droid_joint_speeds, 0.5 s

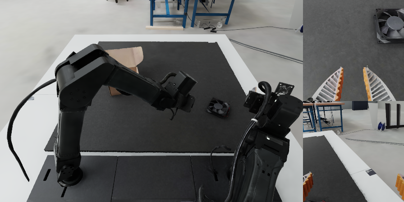R joints -32 6 7 -6 -7 -1, 212 -403 235, 88 -46 -9, -46 -89 0, 90. L joints -61 113 68 5 -17 -18, 295 -145 121, 59 -49 -63, -60 -80 6, 21. Camera -207 0 635, 70 2 -72, 1 -100 -1

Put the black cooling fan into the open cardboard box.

[0.00, 0.00, 0.00, -0.01, 0.00, 0.00, 0.00, -0.08, 0.42, 0.68, -0.44, -0.05, -0.09, 0.78]
